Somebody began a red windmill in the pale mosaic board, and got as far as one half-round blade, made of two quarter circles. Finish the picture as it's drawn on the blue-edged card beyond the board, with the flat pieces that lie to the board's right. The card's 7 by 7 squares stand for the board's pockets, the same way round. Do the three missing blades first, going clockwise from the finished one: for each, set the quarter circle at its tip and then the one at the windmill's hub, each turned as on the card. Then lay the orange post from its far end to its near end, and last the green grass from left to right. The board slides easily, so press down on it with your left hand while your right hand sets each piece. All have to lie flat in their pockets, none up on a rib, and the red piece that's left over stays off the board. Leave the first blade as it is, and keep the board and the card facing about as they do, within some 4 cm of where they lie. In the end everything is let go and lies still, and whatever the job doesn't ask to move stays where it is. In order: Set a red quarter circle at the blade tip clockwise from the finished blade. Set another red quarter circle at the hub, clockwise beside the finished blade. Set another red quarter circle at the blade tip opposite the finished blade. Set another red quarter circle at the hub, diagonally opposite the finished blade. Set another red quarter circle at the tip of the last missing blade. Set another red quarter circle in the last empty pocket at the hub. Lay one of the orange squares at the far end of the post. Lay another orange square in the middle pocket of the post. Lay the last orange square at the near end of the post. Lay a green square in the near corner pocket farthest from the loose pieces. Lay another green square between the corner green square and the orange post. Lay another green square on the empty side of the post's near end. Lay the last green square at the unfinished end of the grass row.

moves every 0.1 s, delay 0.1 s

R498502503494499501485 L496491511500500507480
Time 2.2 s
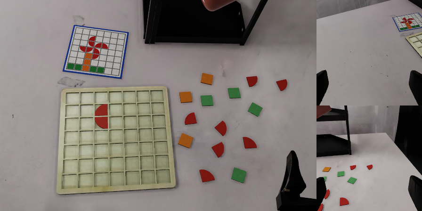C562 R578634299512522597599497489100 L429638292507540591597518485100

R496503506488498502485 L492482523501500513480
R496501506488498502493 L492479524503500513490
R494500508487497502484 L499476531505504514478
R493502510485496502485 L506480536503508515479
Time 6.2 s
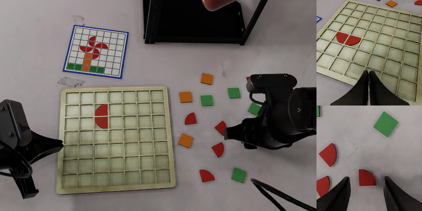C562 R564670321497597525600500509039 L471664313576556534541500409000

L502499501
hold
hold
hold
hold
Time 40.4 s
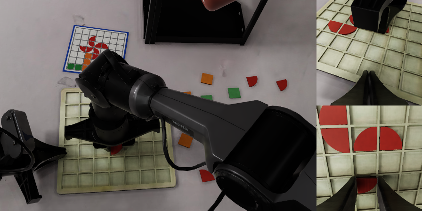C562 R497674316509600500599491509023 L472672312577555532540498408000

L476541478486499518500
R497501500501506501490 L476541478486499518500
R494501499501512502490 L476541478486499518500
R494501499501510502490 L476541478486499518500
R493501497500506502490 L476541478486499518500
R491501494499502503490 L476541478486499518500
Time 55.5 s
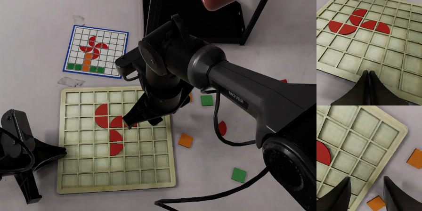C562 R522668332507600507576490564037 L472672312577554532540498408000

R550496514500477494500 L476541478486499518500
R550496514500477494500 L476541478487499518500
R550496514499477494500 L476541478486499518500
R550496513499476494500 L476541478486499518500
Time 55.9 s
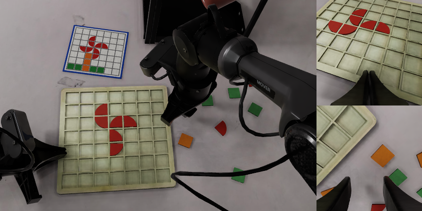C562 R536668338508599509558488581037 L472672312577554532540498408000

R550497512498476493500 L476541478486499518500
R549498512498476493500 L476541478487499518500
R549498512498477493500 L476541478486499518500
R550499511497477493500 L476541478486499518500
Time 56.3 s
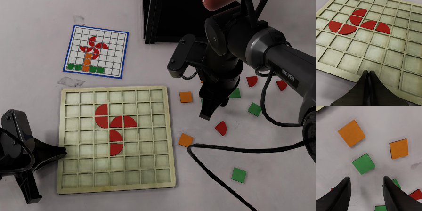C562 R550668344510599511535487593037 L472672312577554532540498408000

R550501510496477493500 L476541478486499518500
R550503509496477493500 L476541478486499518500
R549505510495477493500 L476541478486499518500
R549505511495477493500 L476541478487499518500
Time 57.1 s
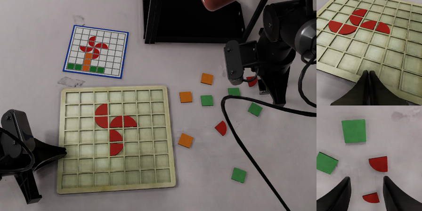C562 R576670353513599510488491599037 L472672312577555532540498408000

R520503500496491497500 L476541478486499518500
R519503499496491497500 L476541478486499518500
R520503499495490497500 L476541478487499518500
R518503498495492497500 L476541478486499518500
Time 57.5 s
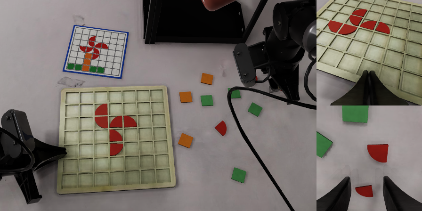C562 R581671355514598510478493597037 L472672312577555532540498408000

R516503497496493497500 L476541478486499518500
R515503496496494497500 L476541478487499518500
R515504496496494497500 L476541478487499518500
R515504496495494498500 L476541478487499518500
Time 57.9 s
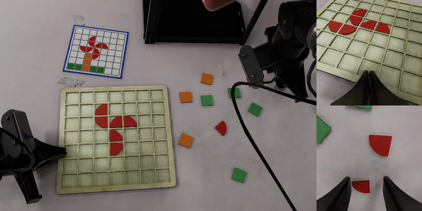C562 R583672356515598510471495595037 L472672312577554532540498408000

R514503496496496498500 L476541478486499518500
R511502495496497498500 L476541478486499518500
R508501494497499499500 L476541478487499518500
R507500494497499499500 L476541478486499518500
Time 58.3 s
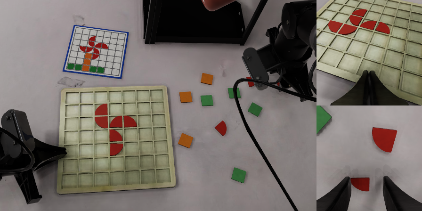C562 R585673357515598509467496594037 L472672312577554532540498408000

R507500494497500499500 L476541478486499518500
R507500494497500499500 L476541478486499518500
R506500495 L476541478487499518500
R504500496 L476541478486499518500
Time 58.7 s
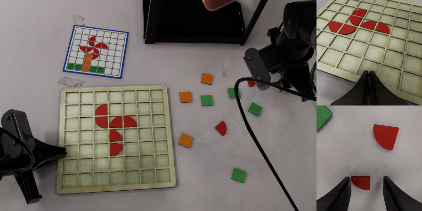C562 R586673357515598509467496594037 L472672312577554532540498408000

R502500496 L476541478486499518500
R501500497 L476541478486499518500
L476541478486499518500
L476541478487499518500
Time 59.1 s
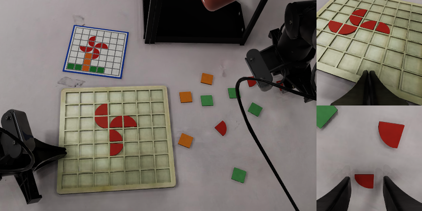C562 R587673356515599508467498594037 L472672312577555532540498408000

L476541478487499518500
L476541478486499518500
R502502501500502499500 L476541478486499518500
R504503501499504499500 L476541478487499518500
R504504501499504500500 L476541478487499518500
R502505500499504500500 L476541478487499518500
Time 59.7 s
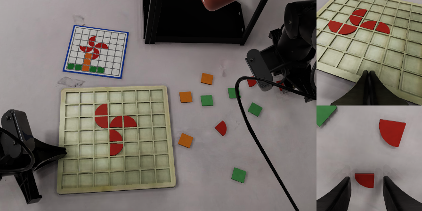C562 R588674356516598507468499595037 L472672312577554532540498408000

R501506499 L476541478486499518500
R499506499499502500500 L476541478486499518500
R498512495497502501500 L476541478486499518500
R497517492495502501500 L476541478486499518500
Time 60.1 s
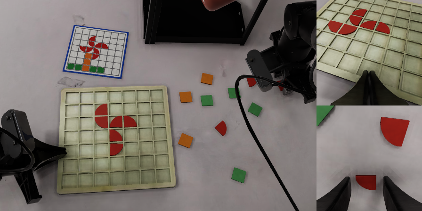C562 R588675356517598505469501595037 L472672312577554532540498408000

R498510496497501501500 L476541478486499518500
R499506498499501501500 L476541478486499518500
R498506498499501500476 L476541478486499518500
R498506499500501501476 L476541478486499518500
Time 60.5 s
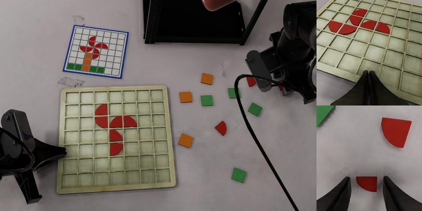C562 R588675356517599504469501595026 L472672312577554532540498408000

R499506498500501501488 L476541478486499518500
R498506498499501500492 L476541478486499518500
R498505499500501500492 L476541478486499518500
R499503500500501501492 L476541478486499518500
R499497502502501500490 L476541478486499518500
R499492504503500500490 L476541478487499518500
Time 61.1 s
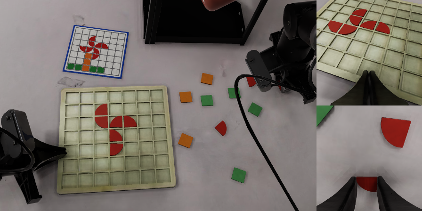C562 R588675356517598504469501595023 L472672312577554532540498408000

R490489502504506502490 L476541478486499518500
R482487500505511503490 L476541478486499518500
R469485497506517505490 L476541478486499518500
R459485494506520506490 L476541478487499518500
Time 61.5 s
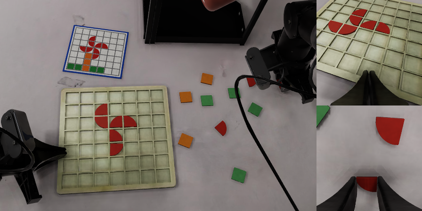C562 R586673356516598506479498598023 L472672312577554532540498408000

R452487491505521507490 L476541478486499518500
R450488489505521508490 L476541478487499518500
R461490490504516506490 L476541478487499518500
R462491490503516506490 L476541478486499518500
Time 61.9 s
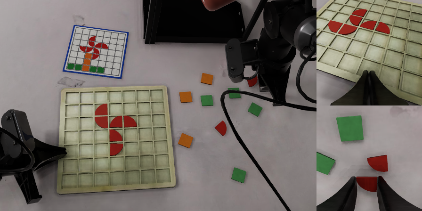C562 R572671352512599507500493600023 L472672312577554532540498408000

R459491491503517506490 L476541478486499518500
R465492492503515506490 L476541478486499518500
R461492490502515506490 L476541478486499518500
R457492488502517507490 L476541478486499518500
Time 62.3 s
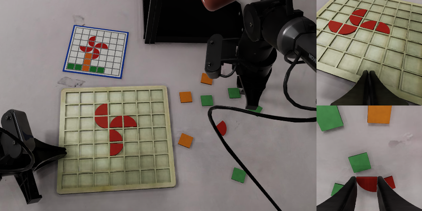C562 R562670349510599508516491598023 L472672312577554532540498408000

R464492490502515506490 L476541478486499518500
R462492489501516506490 L476541478486499518500
R458493488501517507490 L476541478487499518500
R464493490501515506490 L476541478486499518500
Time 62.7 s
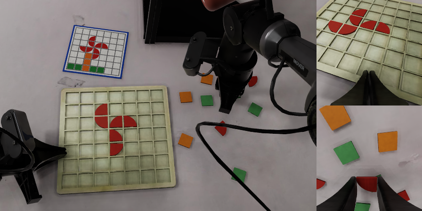C562 R551670346507600507533491594023 L472672312577554532540498408000

R461492490501515506490 L476541478486499518500
R457491489501517507490 L476541478487499518500
R463491492501515506490 L476541478486499518500
R461491492501516506490 L476541478486499518500
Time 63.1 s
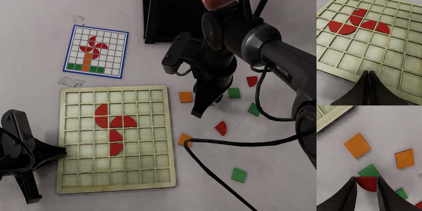C562 R540669341504600506549493587023 L472672312577554532540498408000

R457491491501517507490 L476541478487499518500
R463493492500515506490 L476541478486499518500
R461494490500516506490 L476541478486499518500
R457496488499517506490 L476541478486499518500
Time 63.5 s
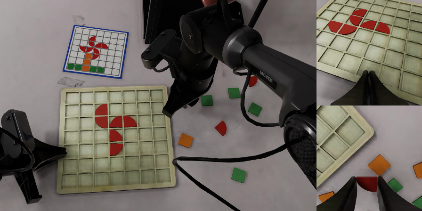C562 R529668339500600506562495578023 L472672312577554532540498408000

R464497490498514505490 L476541478486499518500
R462498489498515506490 L476541478486499518500
R458498487498516506490 L476541478486499518500
R464498489498515505490 L476541478486499518500
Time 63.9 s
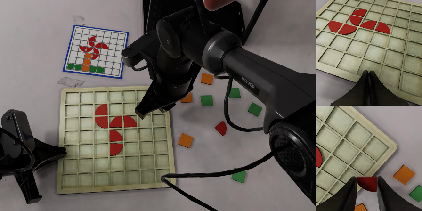C562 R518668335497600505575498566023 L472672312577554532540498408000

R461499488497516505490 L476541478487499518500
R457499487497517505490 L476541478487499518500
R464498489497515505490 L476541478486499518500
R463498488497516505490 L476541478486499518500
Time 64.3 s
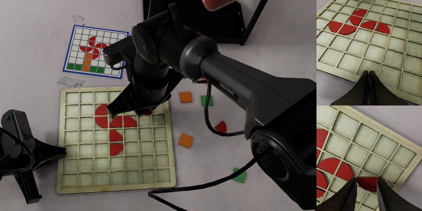C562 R507668332495600504585502552023 L472672312577554532540498408000

R458499486497517505490 L476541478487499518500
R465499489497515504490 L476541478487499518500
R463500487496515504490 L476541478486499518500
R461501486496515504490 L476541478486499518500
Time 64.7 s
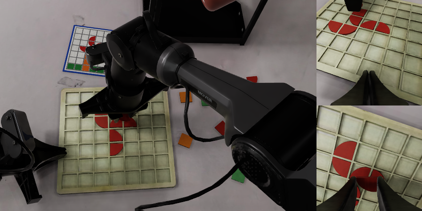C562 R496669328493600502592506539023 L472672312577554532540498408000

R465500488497514504490 L476541478486499518500
R469501488496514504490 L476541478486499518500
R472501489496514503490 L476541478486499518500
R475500490496513503490 L476541478486499518500
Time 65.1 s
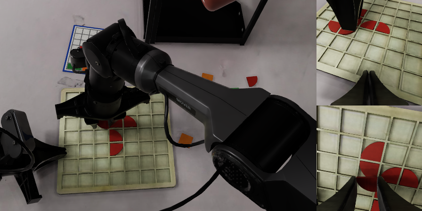C562 R487670325491600500597509524023 L472672312577554532540498408000

R481499492497510502490 L476541478487499518500
R483499492498507502490 L476541478487499518500
R484500493498506502490 L476541478486499518500
R485500493498506502490 L476541478486499518500
